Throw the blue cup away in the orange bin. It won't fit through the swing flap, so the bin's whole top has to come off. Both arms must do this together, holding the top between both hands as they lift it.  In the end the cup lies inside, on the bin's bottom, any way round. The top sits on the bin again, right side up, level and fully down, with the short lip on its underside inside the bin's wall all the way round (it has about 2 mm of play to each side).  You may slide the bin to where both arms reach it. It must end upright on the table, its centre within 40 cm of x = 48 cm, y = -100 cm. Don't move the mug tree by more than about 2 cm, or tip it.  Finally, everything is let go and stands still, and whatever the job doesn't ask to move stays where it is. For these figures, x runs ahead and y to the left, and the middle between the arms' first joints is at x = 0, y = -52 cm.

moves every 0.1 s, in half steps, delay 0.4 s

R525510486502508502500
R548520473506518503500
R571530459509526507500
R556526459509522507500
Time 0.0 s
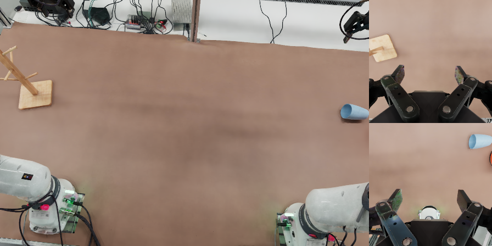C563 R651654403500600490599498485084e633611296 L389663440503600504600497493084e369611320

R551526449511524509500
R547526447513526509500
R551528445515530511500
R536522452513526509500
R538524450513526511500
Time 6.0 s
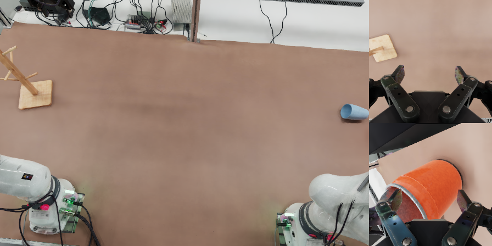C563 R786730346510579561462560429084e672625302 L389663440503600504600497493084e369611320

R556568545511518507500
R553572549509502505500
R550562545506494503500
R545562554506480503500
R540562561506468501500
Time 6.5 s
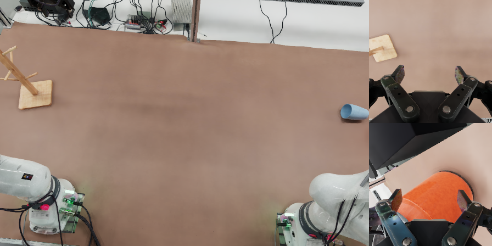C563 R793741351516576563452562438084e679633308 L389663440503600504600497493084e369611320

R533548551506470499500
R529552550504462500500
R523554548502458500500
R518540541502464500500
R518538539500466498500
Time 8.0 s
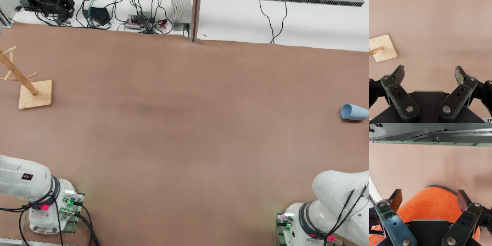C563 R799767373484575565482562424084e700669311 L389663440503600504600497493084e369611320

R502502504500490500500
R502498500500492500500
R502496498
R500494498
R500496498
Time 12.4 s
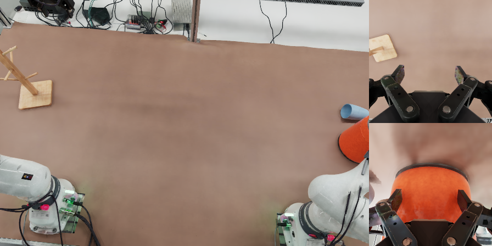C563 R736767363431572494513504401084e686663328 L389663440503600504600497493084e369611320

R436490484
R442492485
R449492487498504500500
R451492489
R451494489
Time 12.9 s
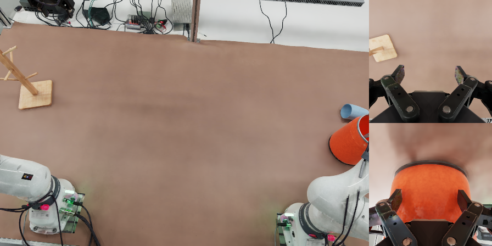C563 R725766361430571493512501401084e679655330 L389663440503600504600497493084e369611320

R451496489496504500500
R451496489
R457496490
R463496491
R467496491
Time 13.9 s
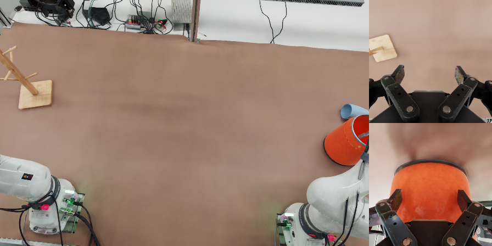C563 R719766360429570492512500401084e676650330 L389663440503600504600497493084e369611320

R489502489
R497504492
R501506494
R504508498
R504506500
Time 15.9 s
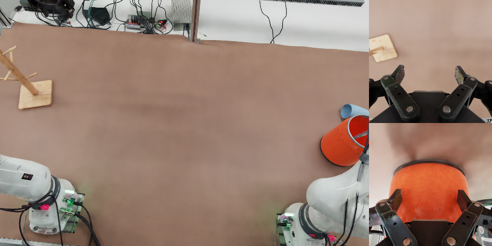C563 R715766359429570493509499400084e673648330 L389663440503600504600497493084e369611320

hold
hold
hold
hold
hold
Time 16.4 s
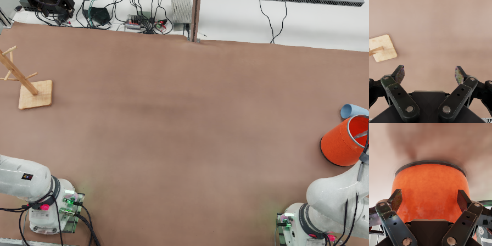C563 R716765359429570493510499400084e673648330 L389663440503600504600497493084e369611320

hold
R473500492500504500500
R447500487500510500500
R418500484500510500500
R394496484500508498500
R386494487
R372492486
R370490486
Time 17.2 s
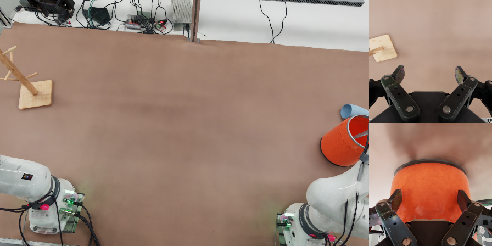C563 R714766359428569494508500400084e672646330 L389663440503600504600497493084e369611320

R368490484
R392490484500504496500
R390492482498506496500
R388492482498506496500
R378492481498506496500
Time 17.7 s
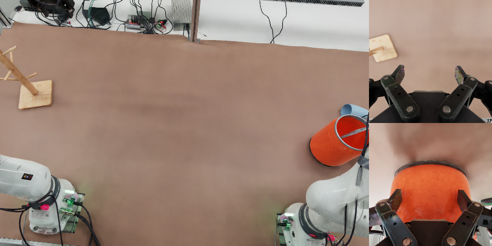C563 R698766359428569495508501400084e665639329 L389663440503600504600497493084e369611320

R396490484498506496500
R390492482496506496500
R386492483496506498500
R376494482498504498500
R394494482
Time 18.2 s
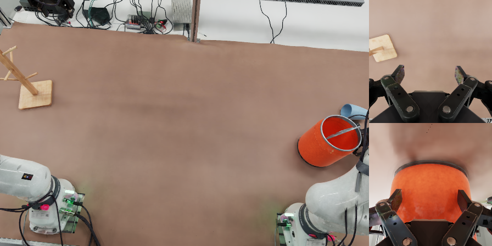C563 R683766358428570495508501400084e657632326 L389663440503600504600497493084e369611320

R390494482498504496500 L523512484504506498500
R388492482498506496500 L543524466506512495500
R380490481498506496500 L564534450509518493500
R396488482498504496500 L555528445509518491500
R390490480496504496500 L558528434511520489500
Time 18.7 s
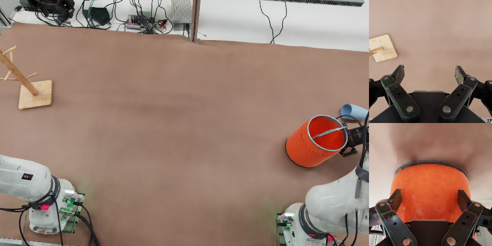C563 R669766357428569495508501400084e651626322 L389663440503600504600497493084e369611319

R388490480498504496500 L558526428511520489500
R380492479498504496500 L563532424513522487500
R397492477 L552526435511518489500
R393492476496504496500 L554528433511520489500
R391492474498504496500 L558528432511520489500
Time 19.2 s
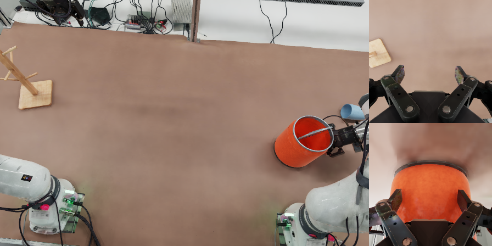C563 R654766357428569496507501400084e646622318 L400669435506599508598495483084e369610313

R383490475 L566532428513522487500
R401490473 L553524439511518489500
R397490471 L552526435511518489500
R395490474 L554526435511520489500
R387490472496502496500 L564530430513522487500
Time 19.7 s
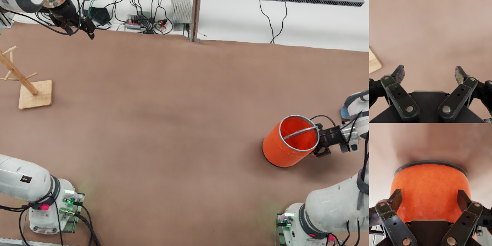C563 R639766357428569496506501400084e641618313 L411675426512598512596492472084e368609303

R405490471496502496500 L551522441511518489500
R403490469495502494500 L552524437511518489500
R401492469497502494500 L554524437511520489500
R393492468497502494500 L562528432513522487500
R408492466497502494500 L549522441511518489500
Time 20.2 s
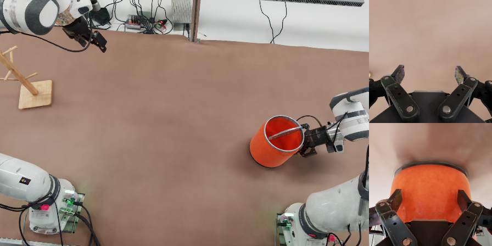C563 R623766356428569496507501400084e637616310 L422682417518597515591489461084e366609295

R408490464495502494500 L549522439511518489500
R406490465497502494500 L552522437513520489500
R398490465 L562526432513522487500
R416490464497500494500 L549520441511518489500
R416490462495500494500 L547520439511518489500
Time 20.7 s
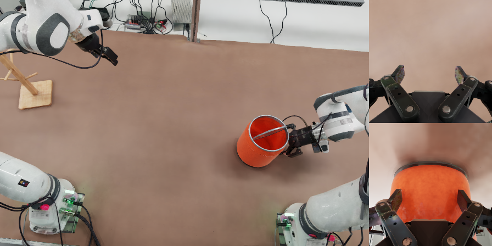C563 R608766356428569496506501400084e632615308 L433688408525595517586487450084e364609290

R414490462495500494500 L549520439513518489500
R500500500500500500500 L500500500500500500500
R500500500 L500500500500500500500
R516502500 L491492511
R515504493 L498494504
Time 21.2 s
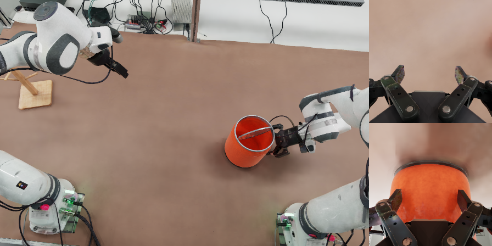C563 R595766356427568497506502400084e628614306 L444694400531593519579486440084e362610287

R511504485 L500494502
R508506483 L500494502
R508506481 L500494502
R508506481 L500494502
R508504481 L500496500
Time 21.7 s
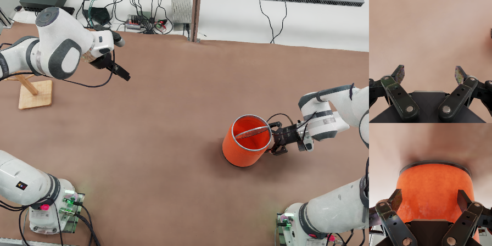C563 R594765358427568498505503400084e628614306 L444694399531593520579486440084e362610286

R505502486
R503500488
R499500490
R497498492
R497498494
R498498498
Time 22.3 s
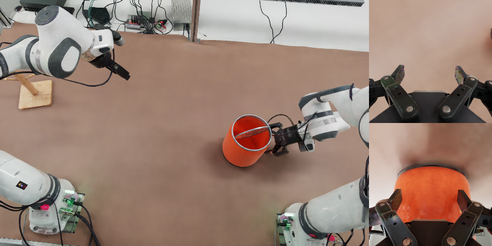C563 R596766357427569497506502400084e628614307 L444694400531593520579486440084e362610286

R498496500
R498496500
R498496500
R498496500 Le500500500
R498496500 Le500500500
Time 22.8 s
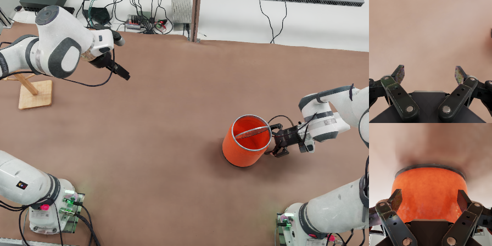C563 R596766356427569496507501400084e628614307 L444694399531593519579486440084e363610286

R498496500 L500500502e500500500
R500496502 Le500500500
R500496502
R500496502
hold
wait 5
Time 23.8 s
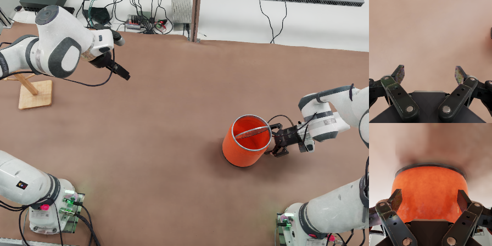C563 R595766356427569496507501400084e628614306 L444694400531593519579486440084e363610286

hold
Re500500502
R500500502e500500502
Re500500502
Re500500502
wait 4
R478498498498498498500
R457496496495498494500
R441496493497496494500 L520512482504506498500
R431496492500494496500 L543522464508512495500
R427498489 L561534448509518493500
R443500489 L550532455509514493500
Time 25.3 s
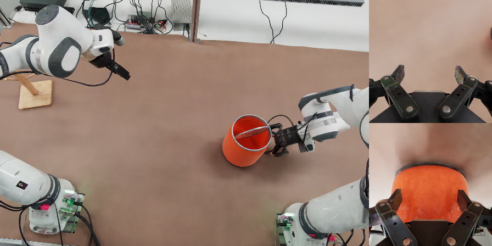C563 R594766356428569496507500400084e628614305 L444694400531593519579486440084e363610286

R443502487498498502500 L550536451511514493500
R441502487498496502500 L550536451511516491500
R430502486 L559538442513518489500
R439502490 L544530454511514491500
R435504488498496504500 L546532452511514493500
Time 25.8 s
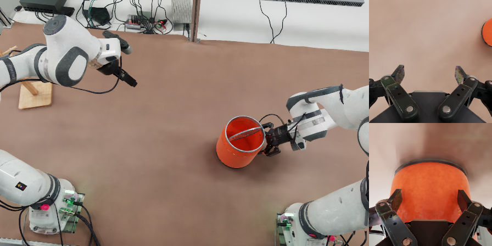C563 R585765355430571493510500401084e625613304 L452697394535592519573485434084e363610286

R433504490 L550534451511516493500
R429504493500496504500 L559538444513520491500
R439504496 L546532456511514493500
R443504497 L546534454511516493500
R448504499498498504500 L550534451511516491500
